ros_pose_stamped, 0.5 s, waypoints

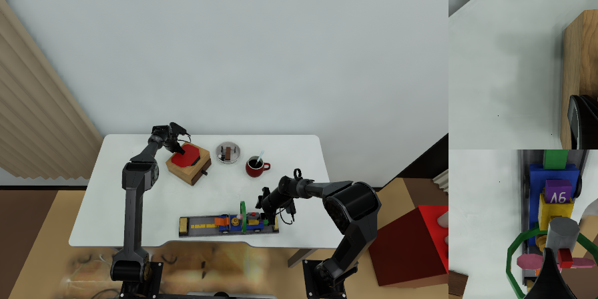R 219 -111 147, -3 35 -94, -100 -5 1, 42. L 558 265 98, 28 -8 -96, -56 -82 -10, 0. Camera -110 18 1065, 57 1 -82, 0 -100 -1
right_pose: {position: {x: 0.2195, y: -0.1111, z: 0.1473}, orientation: {x: -0.713, y: 0.678, z: 0.133, w: 0.119}}
right_gripper: {position: 0.0423}
left_pose: {position: {x: 0.5581, y: 0.2649, z: 0.0979}, orientation: {x: -0.943, y: 0.298, z: -0.148, w: 0.007}}
left_gripper: {position: 0.0000}

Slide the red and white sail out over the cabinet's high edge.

right_pose: {position: {x: 0.2195, y: -0.1110, z: 0.1473}, orientation: {x: -0.713, y: 0.679, z: 0.133, w: 0.119}}
right_gripper: {position: 0.0429}
left_pose: {position: {x: 0.5403, y: 0.2370, z: 0.1021}, orientation: {x: -0.942, y: 0.301, z: -0.147, w: 0.003}}
